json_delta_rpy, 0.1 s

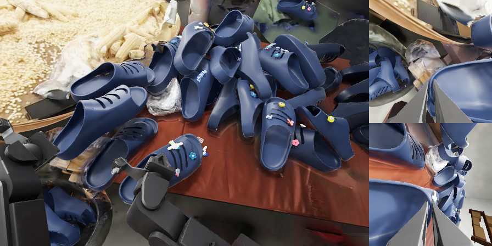R 597 36 139, 82 -27 -50, 38 -41 83, 8. L 655 339 125, 56 -1 -83, 49 -81 33, 11. Camera 407 60 645, 50 -17 -85, -13 -98 12

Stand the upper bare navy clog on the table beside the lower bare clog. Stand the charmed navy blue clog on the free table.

{"right": {"position": {"x": 0.3, "y": -1.2, "z": 1.5}, "rotation": {"roll": -0.2, "pitch": -0.2, "yaw": 0.0}, "grip": 0.00}, "left": {"position": {"x": -1.6, "y": -0.1, "z": 2.7}, "grip": 0.00}}
